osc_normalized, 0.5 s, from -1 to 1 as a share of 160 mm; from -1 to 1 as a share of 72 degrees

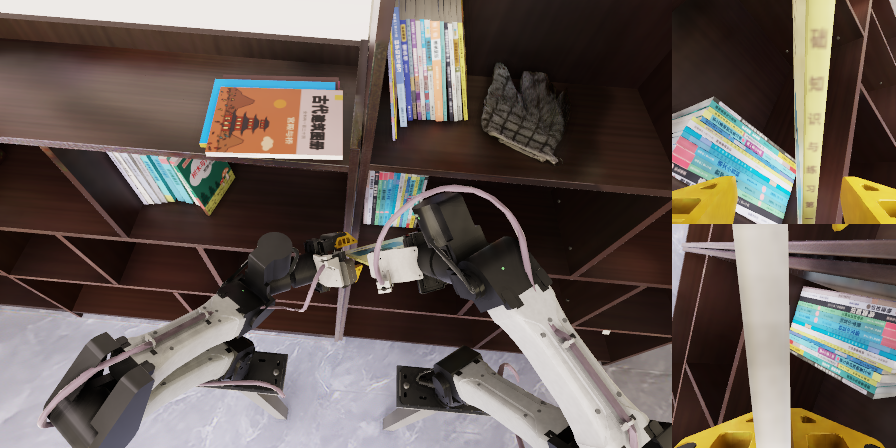R 188 -105 319, 50 24 -83, 78 30 55, 5. L 207 -3 254, 47 -86 -20, -77 -29 -57, 44. Camera -138 11 950, 51 3 -86, 9 -100 2

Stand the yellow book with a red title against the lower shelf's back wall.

[0.000, 0.000, 0.000, 0.000, 0.000, 0.000, 1.00, -0.040, 0.378, 0.269, -0.089, -0.057, 0.115, 0.06]
